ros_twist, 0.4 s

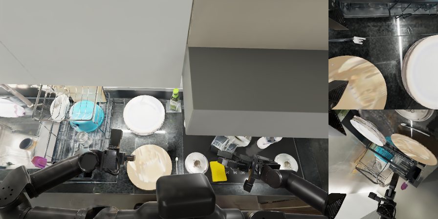R 294 -212 215, 31 95 -8, -52 24 82, 98. L 307 249 149, 28 -6 -96, -12 -99 3, 89. Camera 36 54 1279, 43 -1 -90, -1 -100 1

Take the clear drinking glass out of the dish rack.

right_twist: {linear: {x: 0.000, y: 0.000, z: 0.000}, angular: {x: 0.00, y: 0.00, z: 0.00}}
right_gripper: {position: 0.098}
left_twist: {linear: {x: 0.020, y: 0.117, z: 0.017}, angular: {x: -0.02, y: -0.14, z: -0.05}}
left_gripper: {position: 0.090}
